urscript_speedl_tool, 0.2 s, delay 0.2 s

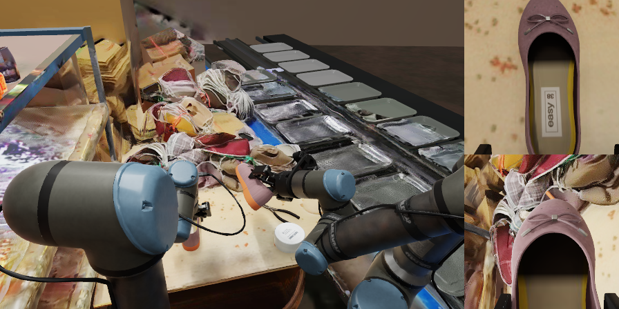R 82 660 869, -58 47 66, 63 77 0, 70. L -144 790 839, -6 90 43, 99 -1 15, 88. Camera 910, 0 54 84, 100 0 0

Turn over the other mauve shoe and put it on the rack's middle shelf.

speedl(in_tool([0.000, 0.000, 0.000, 0.00, 0.00, 0.00]), a=5) # right
rq_move(168) # right
speedl(in_tool([0.001, 0.000, 0.006, 0.01, 0.02, 0.00]), a=5) # left
rq_move(0) # left
